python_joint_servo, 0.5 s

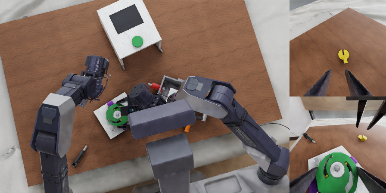R joints 50 131 -64 -31 6 -36, 285 88 68, 16 70 -70, 97 -22 1, 80. L joints -31 119 -91 34 35 -74, 405 192 112, 25 31 -92, 74 -67 -2, 30. Camera 136 39 1342, 15 -4 -99, -28 -96 0
right.servo_j([0.866, 2.278, -1.125, -0.546, 0.112, -0.633])
right.gripper.move(0.080)
left.servo_j([-0.535, 2.069, -1.582, 0.593, 0.615, -1.284])
left.gripper.move(0.030)

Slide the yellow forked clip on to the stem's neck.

right.gripper.move(0.040)
left.servo_j([-0.544, 2.207, -1.756, 0.656, 0.685, -1.384])
